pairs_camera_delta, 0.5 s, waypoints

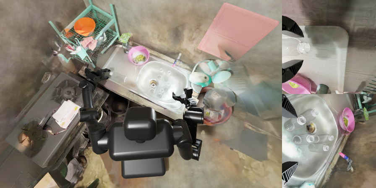R 307 -30 1218, -28 -53 80, 94 -30 14, 94. L -309 -192 1386, 39 -21 89, 32 -88 -35, 54. Camera 1311, -1 -32 -95

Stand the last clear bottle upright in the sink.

L: position x=+26 y=-9 z=+38 rotation rx=-0.1 ry=+0.8 rz=-0.2 grip=-14
